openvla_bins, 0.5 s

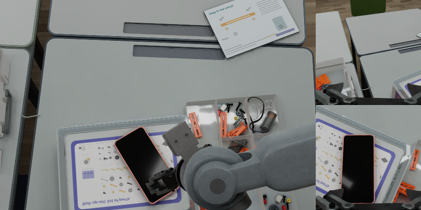R 34 126 1048, -17 6 98, 85 -49 17, 100. L -366 132 906, 27 -55 79, 94 32 -10, 101. Camera 1223, 0 -32 -95

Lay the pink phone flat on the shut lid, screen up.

done
